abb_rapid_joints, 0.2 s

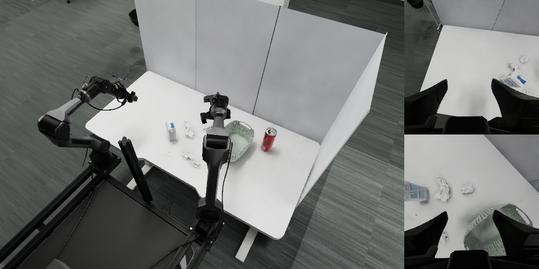R joints 27 115 -100 7 58 -24, 426 -70 160, 25 26 -93, 73 -68 0, 95. L joints 5 55 -48 1 50 0, 258 335 248, 57 8 -82, 15 -99 1, 89. Camera -326 -486 1149, 51 33 -79, 54 -84 0
T_ROB_R: MoveAbsJ [27.0,114.9,-99.7,6.9,58.2,-24.4], vmax, fine, tool0;
T_ROB_R: g_MoveTo 95.4;
T_ROB_L: MoveAbsJ [5.1,54.9,-47.6,0.6,50.0,0.0], vmax, fine, tool0;
T_ROB_L: g_MoveTo 88.7;

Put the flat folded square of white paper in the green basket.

T_ROB_R: MoveAbsJ [28.2,120.6,-105.0,7.1,59.0,-25.6], vmax, fine, tool0;
T_ROB_R: g_MoveTo 94.5;
T_ROB_L: MoveAbsJ [5.0,55.3,-47.9,-0.1,50.2,0.5], vmax, fine, tool0;
T_ROB_L: g_MoveTo 89.5;
